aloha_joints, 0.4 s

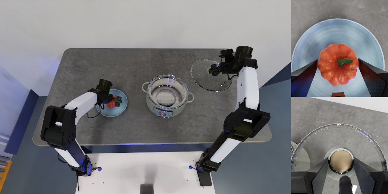R joints -18 104 104 -53 -21 -25, 467 -390 233, 60 16 -78, 24 -97 -1, 46. L joints -15 100 61 -26 -1 0, 382 202 47, 39 -9 -91, -25 -97 -1, 76. Camera -82 18 876, 51 -3 -86, -2 -100 2
[-0.270, 1.745, 1.070, -0.449, -0.021, -0.003, 0.87, -0.309, 1.824, 1.821, -0.928, -0.362, -0.435, 0.52]

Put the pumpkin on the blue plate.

[-0.268, 1.751, 1.076, -0.461, -0.017, -0.002, 1.00, -0.309, 1.824, 1.821, -0.928, -0.362, -0.435, 0.00]
